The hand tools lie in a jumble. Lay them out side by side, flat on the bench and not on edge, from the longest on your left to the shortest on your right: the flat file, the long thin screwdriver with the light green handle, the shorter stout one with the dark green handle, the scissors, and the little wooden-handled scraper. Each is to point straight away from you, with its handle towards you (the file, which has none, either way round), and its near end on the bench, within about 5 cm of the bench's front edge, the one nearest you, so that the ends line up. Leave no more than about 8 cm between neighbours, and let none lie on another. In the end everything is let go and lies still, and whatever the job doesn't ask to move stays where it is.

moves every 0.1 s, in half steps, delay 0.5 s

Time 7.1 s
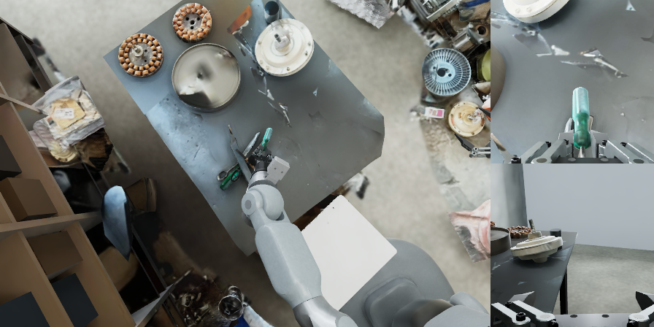C585 R654768304432527568570499571102e759776186 L518796288504583556584528453018e546694172

L558498476486552525490
L554496476486554525490
L548498474485554523490
L549500472483552522490e518482503
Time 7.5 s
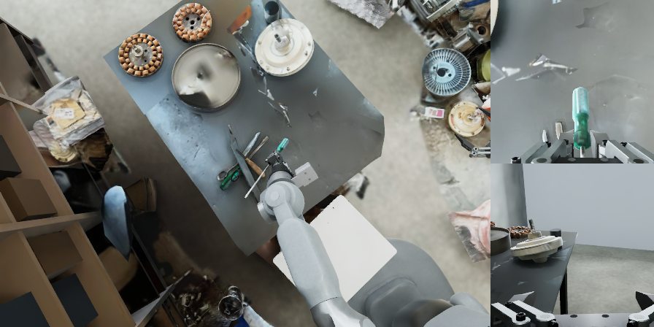C585 R654768304432527568570499571102e759776186 L528795282502588547552539424018e552683174

L551500473485552523490e510488500
L557498475485554519490
L556498472484556518490
L555500471481556518490e512492504
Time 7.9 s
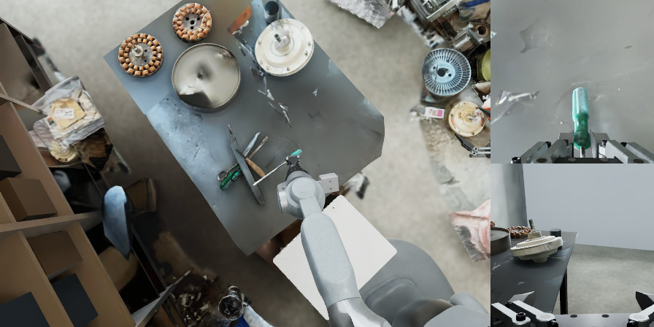C585 R654768304432527568570499571102e759776186 L538794277500593538511538408018e557677175

L553502470482554517490e502500501
L565506471483554512490
L565508467482556514490
L567514471484548511490e501506506
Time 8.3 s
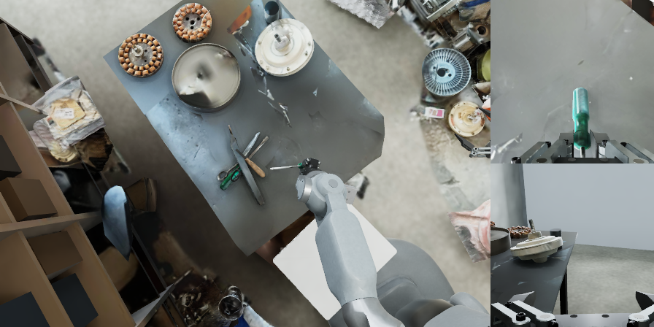C585 R654768304432527568570499571102e759776186 L547794272497596528468526409018e561674176

L561522469487538508490e483520502
L543540477492520501490
L523550490497506498490
L500544507e471550508
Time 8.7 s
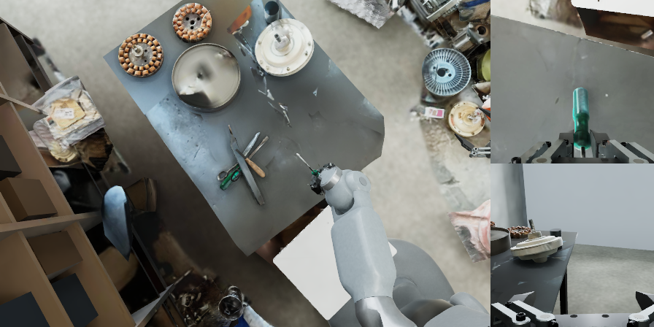C585 R654768304432527568570499571102e759776186 L557794266493598517432508427018e564672177

L485530519e467558507
L484524528
L483532525
L484538521e485558513
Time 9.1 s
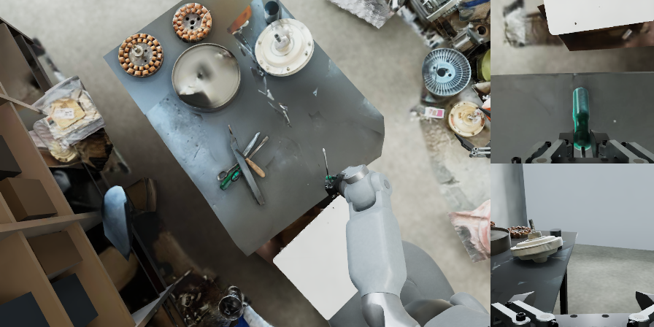C585 R654768304432527568570499571102e759776186 L567799262492599512417500444018e563675178

L487540518e480562510
L493540510
L496538505
L500530500
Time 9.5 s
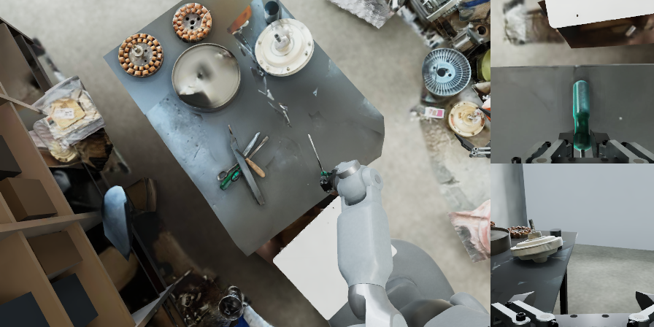C585 R654768304432527568570499571102e759776186 L564805266492599512417501444018e559684180

L502524497e484536498
L504514495497502500514e480534493
L505508494498500499513
L505504496498500499511
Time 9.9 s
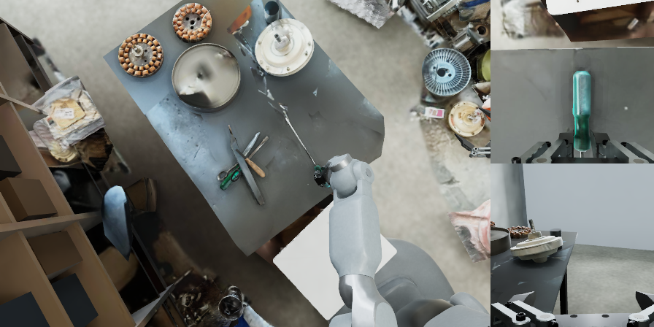C585 R654768304432527568570499571102e759776186 L561811270492599513418501443018e557693182

hold
hold
L504502498
hold
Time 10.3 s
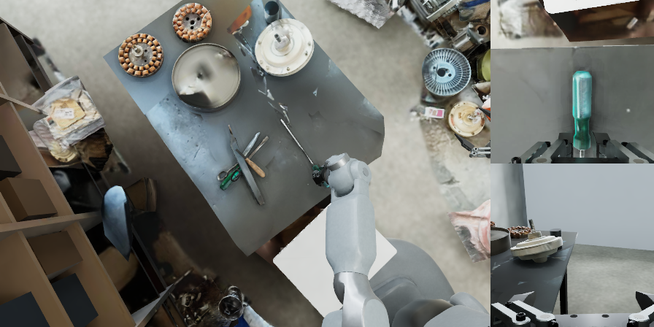C585 R654768304432527568570499571102e759776186 L561814270492599512417500444023e555698183

hold
hold
hold
L490470500
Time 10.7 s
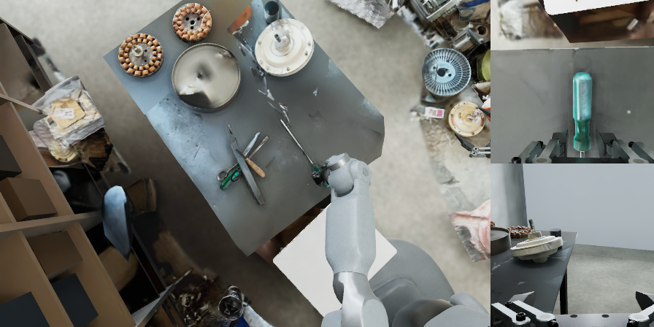C585 R654768304432527568570499571102e759776186 L561814270492599512417500444030e555698182

L480440500500500503500
L430432502506494522500
L395448496508492539500
L381474488509492547500e489484484
L382484490511490548500e490500493
L395504493510490543500
